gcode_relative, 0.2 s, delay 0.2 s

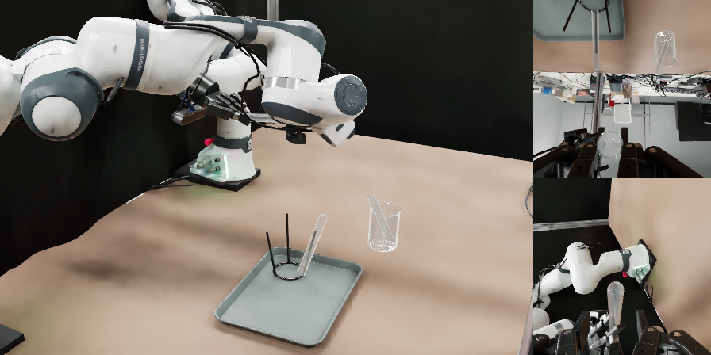R 389 121 387, -67 65 -37, 18 -34 -92, 53. L 265 157 354, 92 1 -39, -2 100 -2, 21. Camera 954 -1038 767, -43 82 -38, 88 47 0

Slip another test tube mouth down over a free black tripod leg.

T1 G91 G1 X-4.6 Y5.1 Z-2.3 A0.1 B0.2 C0.1 S52.3
T2 G91 G1 X0.5 Y-0.1 Z0.0 A0.0 B0.2 C-0.1 S0.0
